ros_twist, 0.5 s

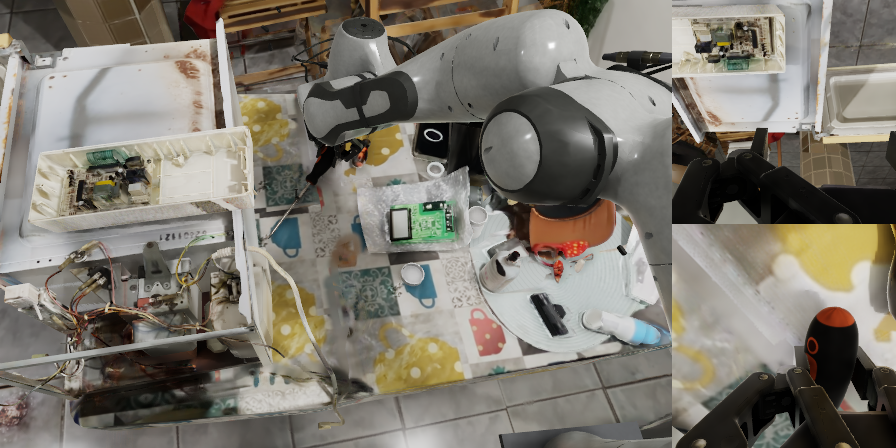R 664 -62 38, -3 14 -99, -60 -80 -9, 36. L 352 402 582, 49 -2 -87, 0 100 -2, 89. Camera 65 10 904, 45 -8 -89, -9 -100 4

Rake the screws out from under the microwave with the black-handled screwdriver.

right_twist: {linear: {x: 0.000, y: -0.001, z: 0.001}, angular: {x: 0.00, y: 0.00, z: 0.00}}
right_gripper: {position: 0.000}
left_twist: {linear: {x: 0.000, y: 0.000, z: 0.000}, angular: {x: 0.00, y: 0.00, z: 0.00}}
left_gripper: {position: 0.089}
